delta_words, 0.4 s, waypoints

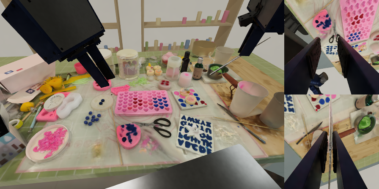R 314 153 369, 11 98 15, 25 -17 95, 7. L -94 177 258, 41 91 -10, 25 0 97, 25. Base. Head -16 42. Camera 385, -1 67 74, 100 1 0

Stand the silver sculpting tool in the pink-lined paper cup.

R right 115 up 32 near 45 tipnear 11 cw 2 tipright 5 close 7 L right 0 tipaway 0 open 1 B500500500
